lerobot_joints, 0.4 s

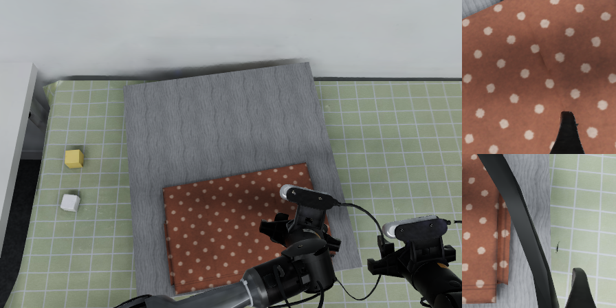R joints 6 53 -39 2 42 -6, 252 -269 216, 59 11 -80, 19 -98 0, 43. L joints -66 119 -105 29 68 -64, 285 -96 174, 47 -3 -88, -20 -98 -7, 44. Camera 91 23 1005, 38 1 -93, 3 -100 0
{"right_j1.pos": 6.4, "right_j2.pos": 53.4, "right_j3.pos": -39.1, "right_j4.pos": 1.9, "right_j5.pos": 41.8, "right_j6.pos": -6.4, "right_grip.pos": 43, "left_j1.pos": -65.7, "left_j2.pos": 118.8, "left_j3.pos": -105.3, "left_j4.pos": 28.7, "left_j5.pos": 68.3, "left_j6.pos": -64.0, "left_grip.pos": 44}

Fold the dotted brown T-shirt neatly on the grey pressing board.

{"right_j1.pos": 6.4, "right_j2.pos": 53.4, "right_j3.pos": -39.1, "right_j4.pos": 1.9, "right_j5.pos": 41.8, "right_j6.pos": -6.4, "right_grip.pos": 44, "left_j1.pos": -53.9, "left_j2.pos": 132.2, "left_j3.pos": -127.9, "left_j4.pos": 13.8, "left_j5.pos": 66.8, "left_j6.pos": -71.1, "left_grip.pos": 44}
